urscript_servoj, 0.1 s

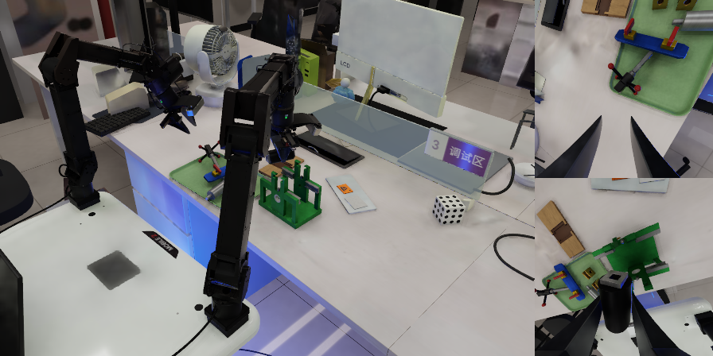R joints 25 113 114 -83 -1 54, 361 -126 182, 8 8 -99, -47 -88 -11, 36. L joints 2 89 67 -43 19 74, 364 261 123, 38 -31 -88, -91 -30 -28, 36. Camera -377 -765 754, 61 57 -55, 68 -73 0
servoj([0.4387, 1.9644, 1.9848, -1.4428, -0.0145, 0.9402]) # right
rq_move(151) # right
servoj([0.0384, 1.5542, 1.1656, -0.7555, 0.3241, 1.2853]) # left
rq_move(152) # left

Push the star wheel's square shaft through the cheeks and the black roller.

servoj([0.3374, 2.0053, 2.0106, -1.4606, -0.1203, 0.5064]) # right
rq_move(255) # right
servoj([0.0509, 1.9295, 1.6262, -1.1906, 0.3999, 1.7182]) # left
rq_move(155) # left
